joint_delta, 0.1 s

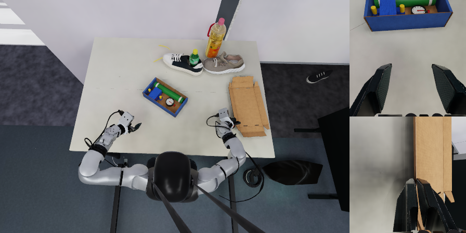R joints -56 -63 65 15 73 54 -45, 354 -343 27, 55 -60 -58, 10 -64 76, 3. L joints -44 111 -61 -20 -86 9 -23, 281 208 119, 62 -48 -62, -61 -79 0, 53. Camera 14 4 1000, 33 0 -95, 6 -100 2

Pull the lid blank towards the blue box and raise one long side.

R566349502296488425600497 L500500500500500500500501
